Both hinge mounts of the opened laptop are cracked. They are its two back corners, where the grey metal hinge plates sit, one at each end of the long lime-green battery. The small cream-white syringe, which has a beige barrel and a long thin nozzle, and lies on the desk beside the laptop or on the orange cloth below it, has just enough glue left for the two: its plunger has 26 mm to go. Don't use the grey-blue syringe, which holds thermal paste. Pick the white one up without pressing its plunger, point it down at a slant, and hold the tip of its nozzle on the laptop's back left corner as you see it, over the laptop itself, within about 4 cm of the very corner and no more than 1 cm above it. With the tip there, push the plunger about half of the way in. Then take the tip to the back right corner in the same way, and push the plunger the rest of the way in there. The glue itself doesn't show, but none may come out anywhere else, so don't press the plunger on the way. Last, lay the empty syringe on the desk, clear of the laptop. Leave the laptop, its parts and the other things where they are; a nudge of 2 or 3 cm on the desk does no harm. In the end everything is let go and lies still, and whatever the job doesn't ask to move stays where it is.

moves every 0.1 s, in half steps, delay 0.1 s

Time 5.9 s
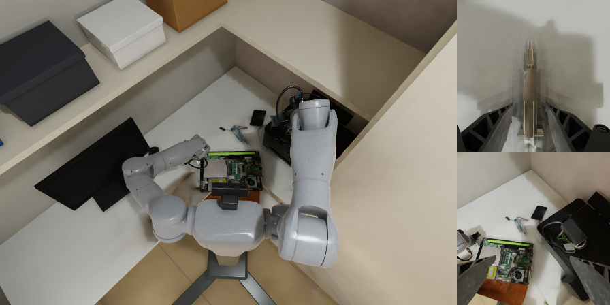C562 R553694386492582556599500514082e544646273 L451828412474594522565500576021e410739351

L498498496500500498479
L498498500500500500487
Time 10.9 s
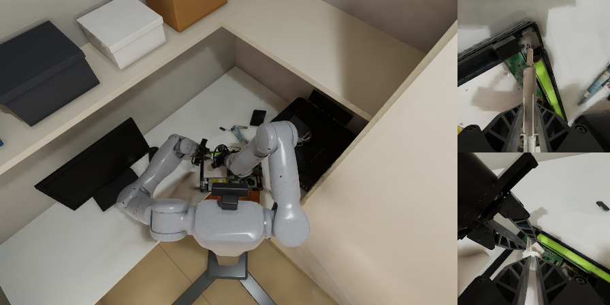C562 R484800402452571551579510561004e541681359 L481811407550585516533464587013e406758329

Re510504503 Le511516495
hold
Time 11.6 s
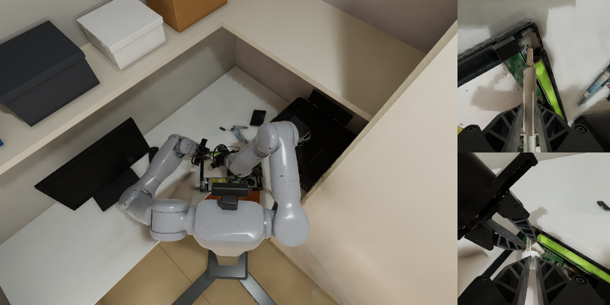C562 R483801402452571551579510561004e542683360 L481811407550585516533464587013e407760329

hold
hold
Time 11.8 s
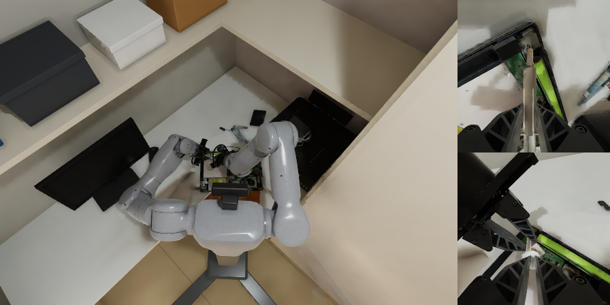C562 R483802402452572551579510561004e542683360 L481811406550585516533464587013e407760329

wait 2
R504494496
R509486493 L500498500
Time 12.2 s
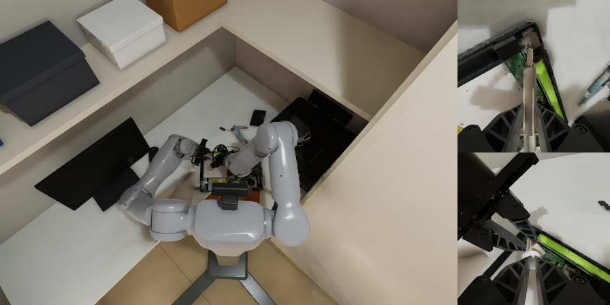C562 R483802402452572550579510561004e542682360 L481811406550585516533464587013e407760329

R517464492 L506480501
R523444492502502498500 L510464499500502498490
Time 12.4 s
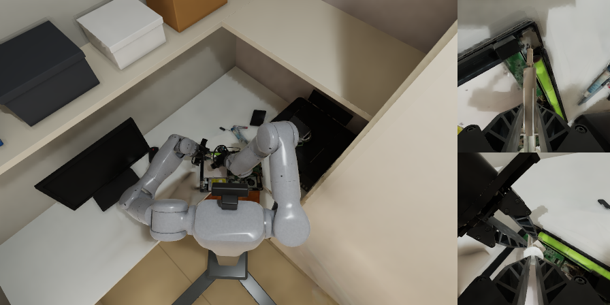C562 R485799400452572550579510561004e543680359 L481810406550585516533464587013e407760329

R549438493505506494500 L546450501503508494490
R573438492507508493500 L574448500505512494490
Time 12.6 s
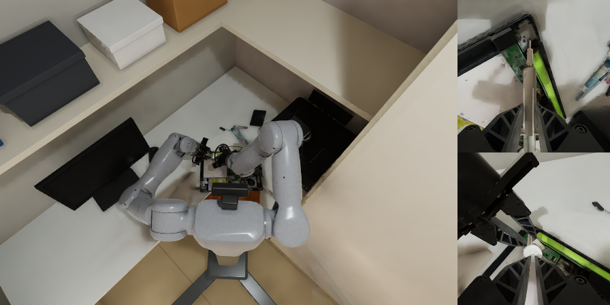C562 R489793399454572551580508560004e545674355 L485806406552584515535463586013e409760331

R601456493507510489500 L609458498507518491490e554522538
R617470495509512487500 L623472497507522489490e568526540
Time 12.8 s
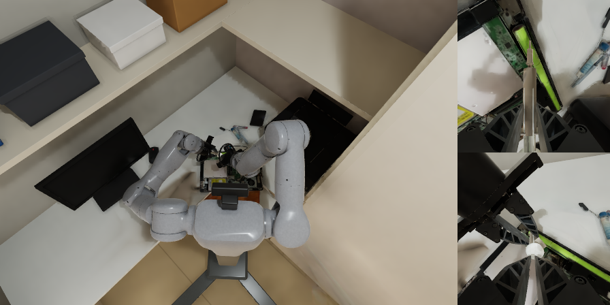C562 R498789398458573554582504558004e548669352 L495801406555582514539460583013e414762334

R623484495508514485500 L633488495504522486490
R621494495506516485500 L631496496504522486490
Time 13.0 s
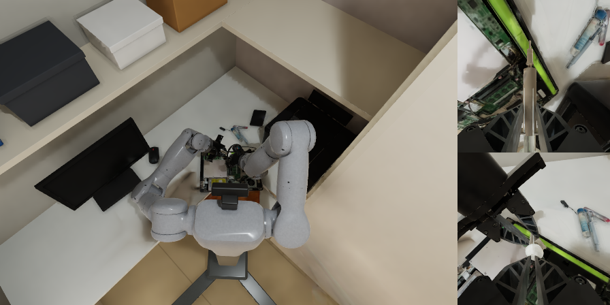C562 R511788397465573558584498554004e550665349 L508800405560579510543457579013e421764338

R617502497506514485500 L627504498503522488490
R613508496504514486500 L623508499503520488490
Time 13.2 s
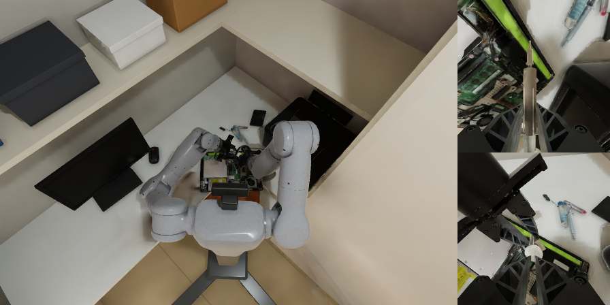C562 R522788397472574561586492550004e552664348 L522800405564577506548454575013e429765342

R601510497502512486500 L608510502501518490490
R591512500501510488500 L595514500501516492490
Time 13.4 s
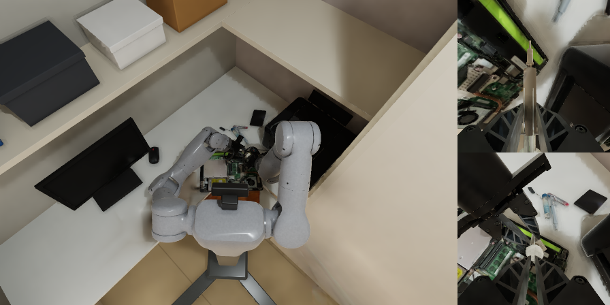C562 R533789396478575563588487546004e552664348 L533801404568574502551452571013e437766346

R572512502501508490500 L576512504501512494490
R561516499499508492500 L564514501501510494490
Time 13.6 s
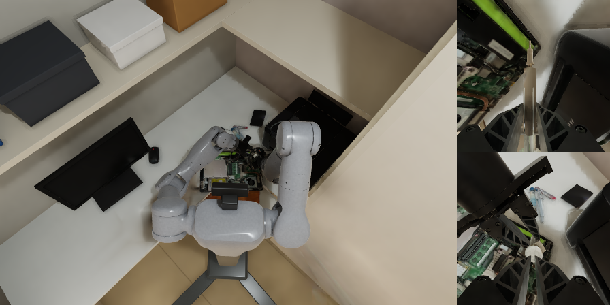C562 R540790396482575564589484543004e553664348 L542803404569572498553450568013e443765348

R544512499499506494500 L546510505500506496490
R534510500500504496500 L534510502500504498490
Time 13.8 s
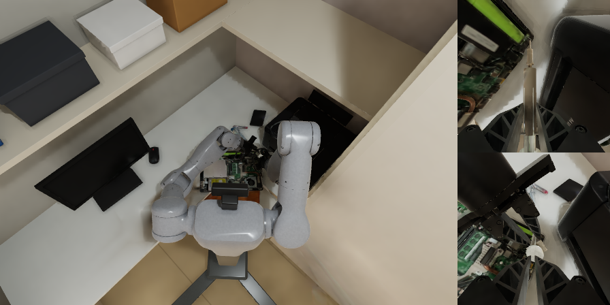C562 R545792396486576564589482542004e553665349 L547804404571571497554449567013e447765349

R518506502 L516504504
R508502501 L504502502
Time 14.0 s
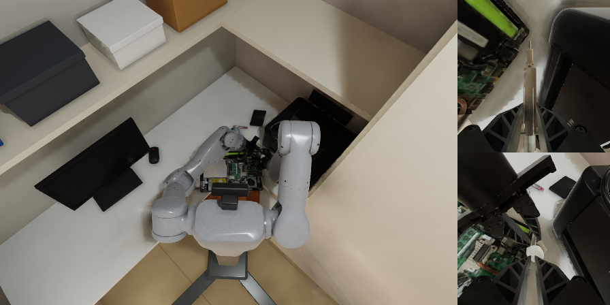C562 R547792396486576564589481541004e554666349 L549804404571570496554448566013e449765350

L500502504
L500500504
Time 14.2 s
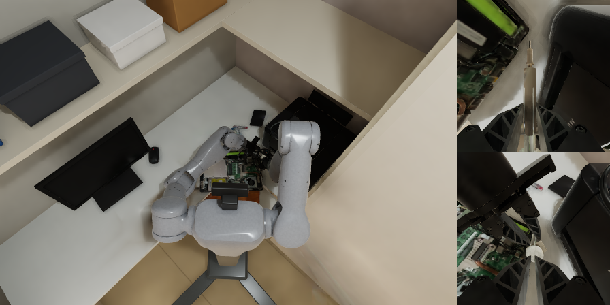C562 R547792396486576564589481541004e554666350 L549805404571570496554449566013e449764350

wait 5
R500514504 L498512502
R499530506 L496522500
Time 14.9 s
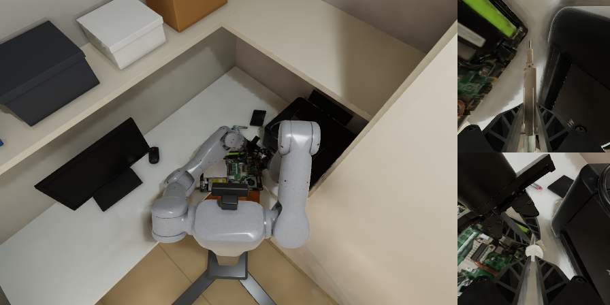C562 R547793397487575565589481541004e554667350 L549805405571570497554448566013e449764350

R497536506 L496524496
R496532504 L496522496
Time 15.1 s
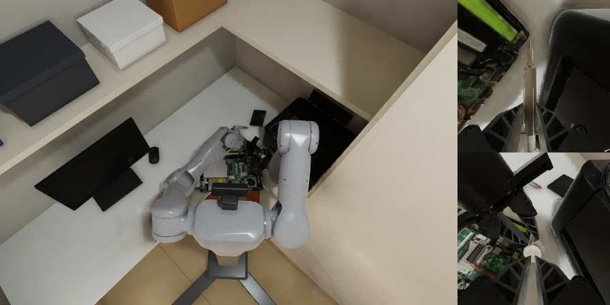C562 R547796398487575564589481540004e554670353 L549807405571570497554448566013e449765349

R494522503 L496518498
R494518501 L496514498
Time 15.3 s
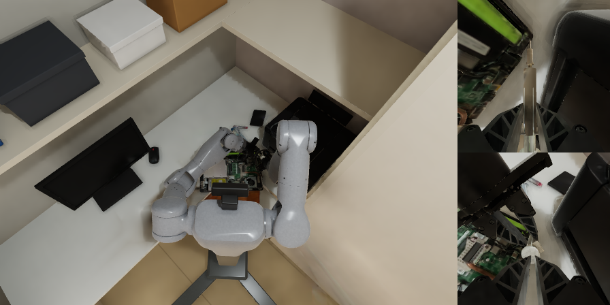C562 R547798398487575564589481541004e554672354 L548809405571570497554448566013e449765349

R496514504e513512507 L498508496
R495514508e515512508 L498504496
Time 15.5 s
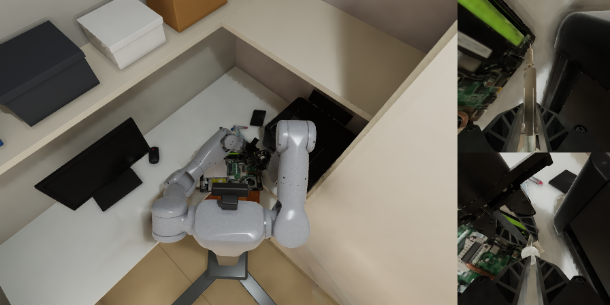C562 R547800399487575564589481541004e554673355 L548809405571570497554448566013e449765349

R495514510 L498504498
R495516510
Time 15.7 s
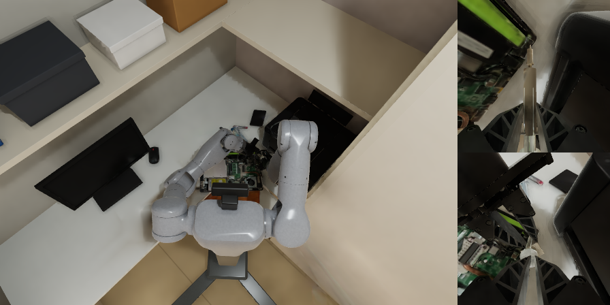C562 R547801400487575564589481541004e555674356 L548810405571570497554448566013e449765349

R495514510
R495514508
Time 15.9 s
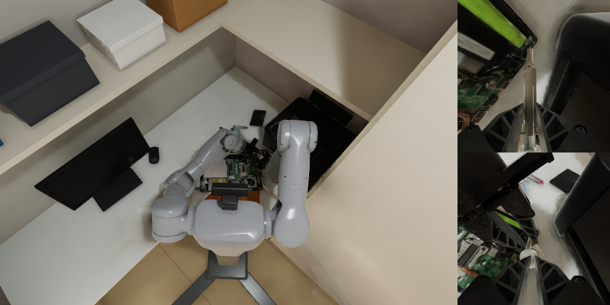C562 R546802401487575564589481541004e555676357 L548810405571570497554448566013e449765349

R495510508
R497508506
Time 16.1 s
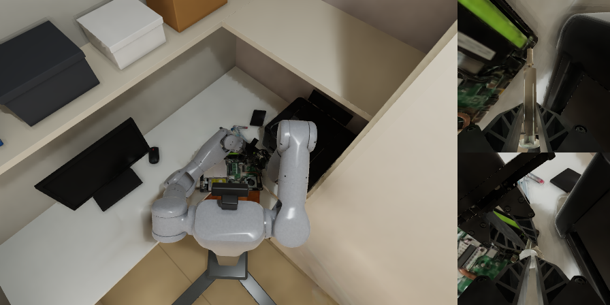C562 R546803402487575564589481541004e555676357 L548810405571571497554448566013e449765349

R498506504
R498504502
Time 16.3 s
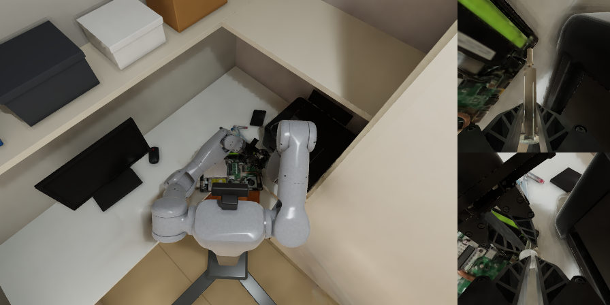C562 R546803402487575564589481541004e555677357 L548810405571570497554448566013e449765349

hold
hold
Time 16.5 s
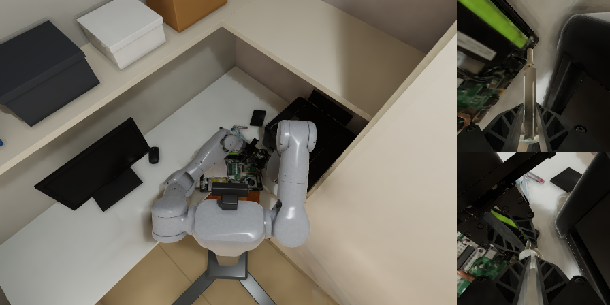C562 R546803402487575564589481541004e555677357 L548810405571571497554449566013e449765349

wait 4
R499494494500502500536 L495482506506502503490
R499486488500502500536 L489466511511504505490
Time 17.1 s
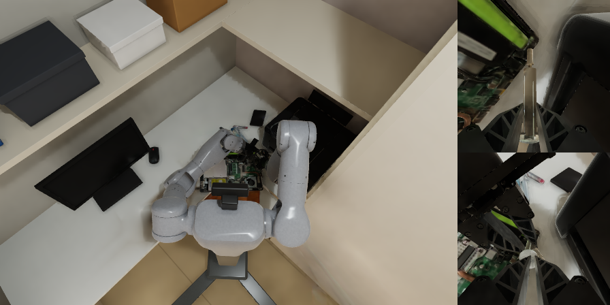C562 R546803401487576564589481541025e555676357 L547808405570571497556448565013e448765349

R502480486500500500524 L467448529521508512490
R498478484500500500506 L447446544528508519490
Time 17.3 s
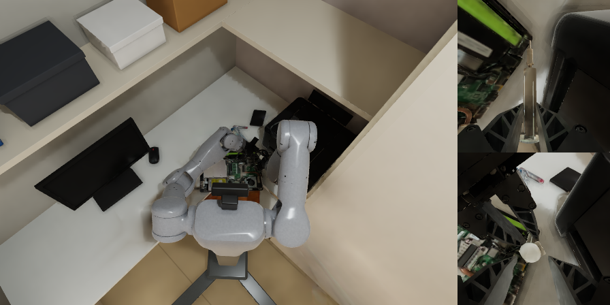C562 R546802400487576564589481541039e555675356 L546804406568573499559446560013e446763351

R498480486 L416460567531508530490
R495484489 L399474577528508537490
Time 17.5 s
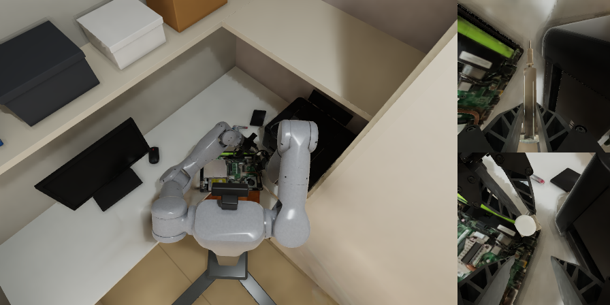C562 R546800398487576564590481540039e555673355 L538800411561579504566446552013e444759354

R490490495 L388496586526504541490
R490494499e511494495 L386516586524504541490
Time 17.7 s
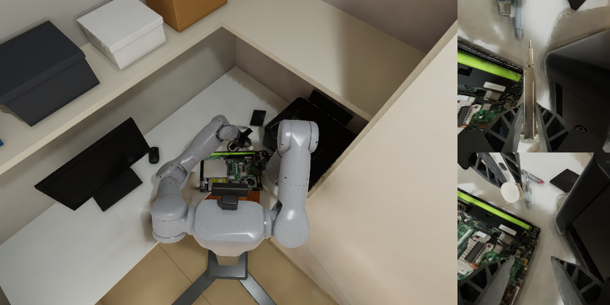C562 R546799398487576564590481540039e555672354 L528799419550586511575451545013e441755357

R492496499e512496497 L383536578519504542490
R494498499 L381546573517502544490
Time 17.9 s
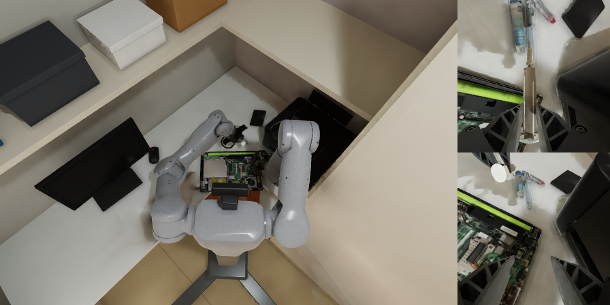C562 R545798398487576564590481540039e556672354 L516802427537592516583460540013e440751359

R494498499 L387558562515502544490
R496500500 L392564552515502544490
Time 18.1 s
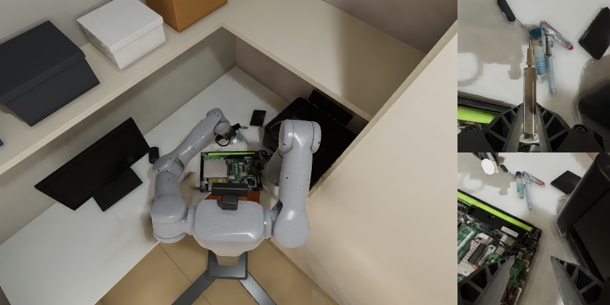C562 R545798398487576564590481540039e556672354 L505808433522595521589471536013e439749360

R496500500 L407566536514504540490
L421564523510506535490
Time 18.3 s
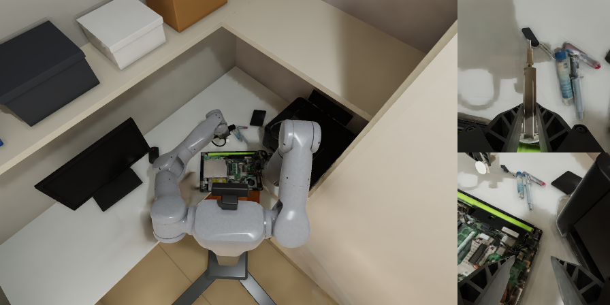C562 R544798398487576564590481540039e556672354 L496815437509596526593482533013e439749360

L436558513509504529490
L449552504509504525490
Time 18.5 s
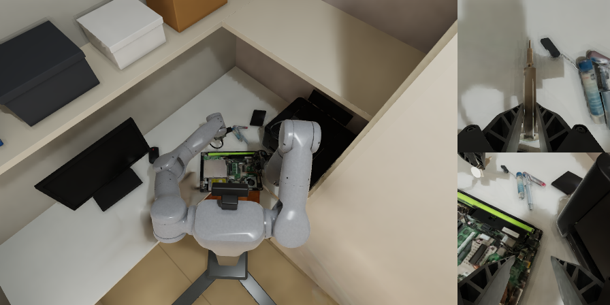C562 R544798398487576564590481540039e556672354 L489821439499596529595491531013e440749360

L466538498506504517490
L476526497503502510490
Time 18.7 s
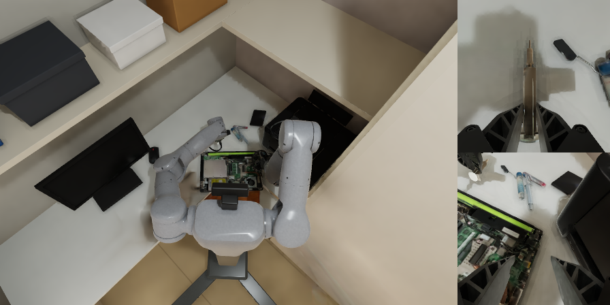C562 R544798398487576564590481540039e556672354 L487825438494595531596496528013e440750360

L480514502503500508490
L484512500501500506490
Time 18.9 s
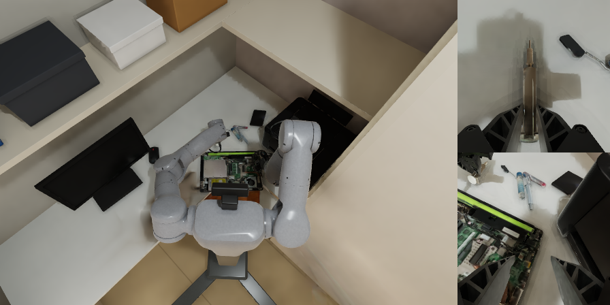C562 R544798398487576564590481540039e556672354 L486826438492594532596499527013e440751359

Re512500499 L488506503
Re512500499 L490502503
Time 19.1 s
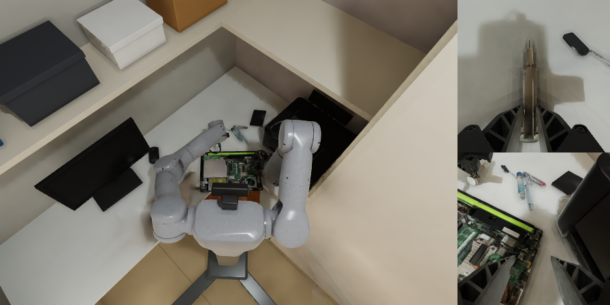C562 R544798398487576564589481540039e557672354 L485827438492594532596499527013e440751359

L492502503
L493502505
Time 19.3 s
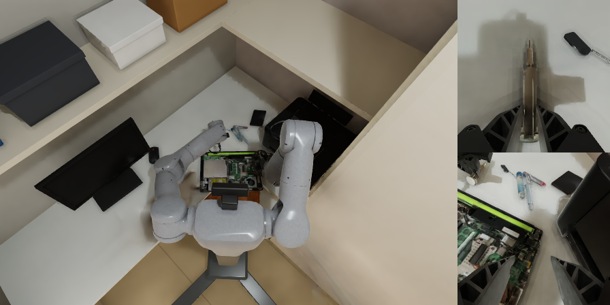C562 R544798398487576564590481540039e557672354 L485827438492594532596499527013e440751359

L491500505
L492500503
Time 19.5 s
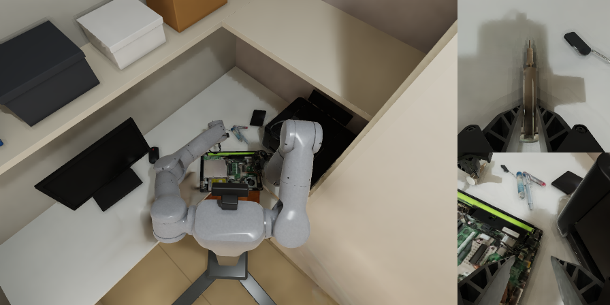C562 R544798398487576564590481540039e557672354 L485827438491594532596500527013e440751359

L494500503
L496500502
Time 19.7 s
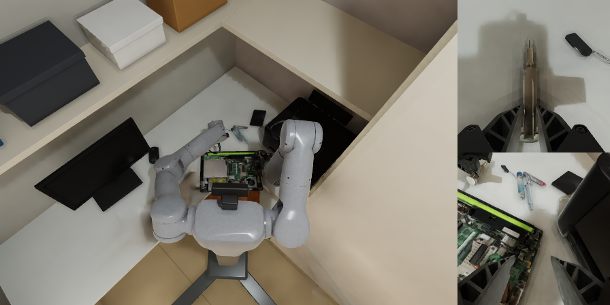C562 R544798398487576564590481540039e558672354 L484827438491594532596500527013e440751359

hold
L498498500500498500527
L498498500500498500527
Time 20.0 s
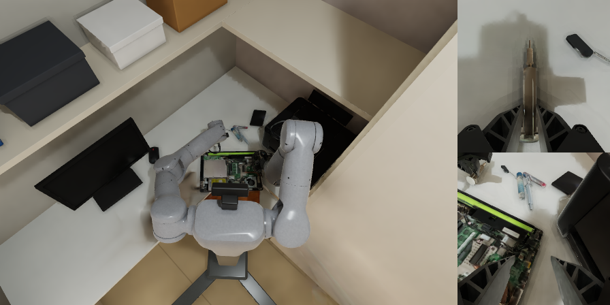C562 R544798398487576564590481540039e558672354 L484827438490594532596500528018e439751359

L500482500500500500521
L502466500
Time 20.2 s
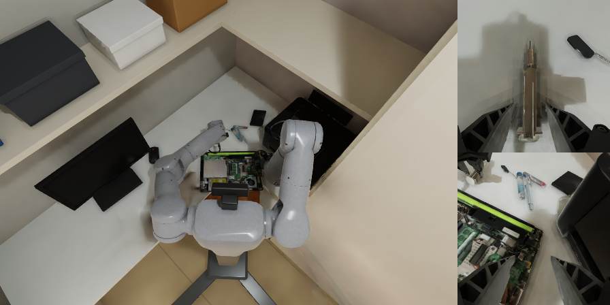C562 R544798398487576564590481540039e558672354 L484826438490594532596500528039e439750359

L504440502
L502422504
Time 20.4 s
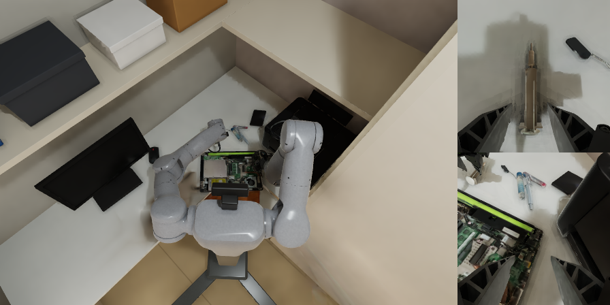C562 R544798398487576564590481540039e558672354 L484821437490594532596501528039e438749360

L501428506
L501440506
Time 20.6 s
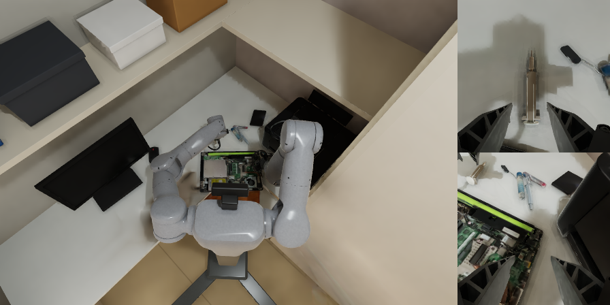C562 R544798398487576564590481540039e558672354 L484814438490594532596500528039e436747360

L502468502
L502486502e493488505
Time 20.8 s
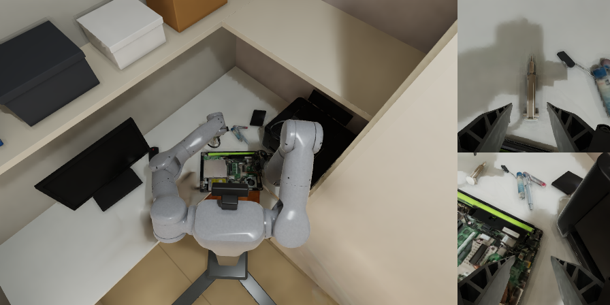C562 R544798398487576564590481540039e558672354 L484810438490594533596500528039e436746361

Le494490503
L500496504
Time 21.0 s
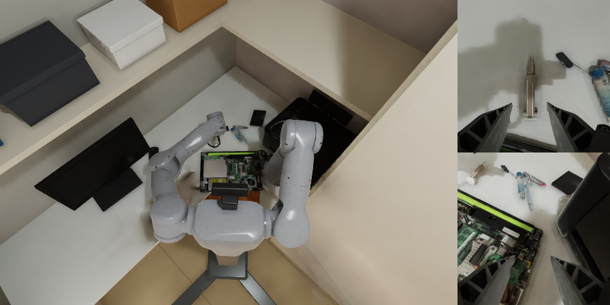C562 R544798398487576564590481540039e558672354 L484810438490594532596500528039e435745361

L502496502
hold
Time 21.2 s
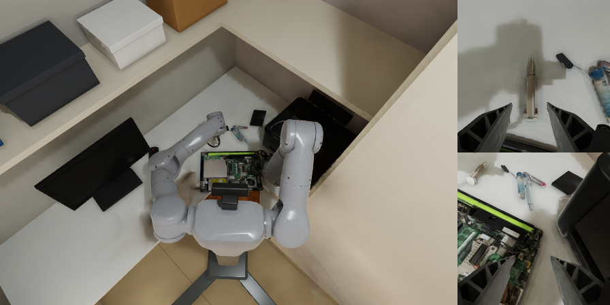C562 R544798398487576564590481540039e558672354 L484810438490594532596500528039e435745361

hold
hold
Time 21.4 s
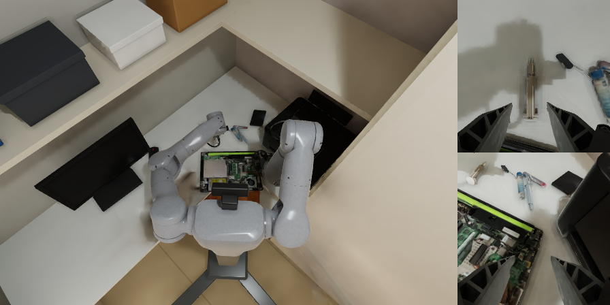C562 R544798398487576564590481540039e558672354 L484810438490594532596500528039e435745361

hold
hold
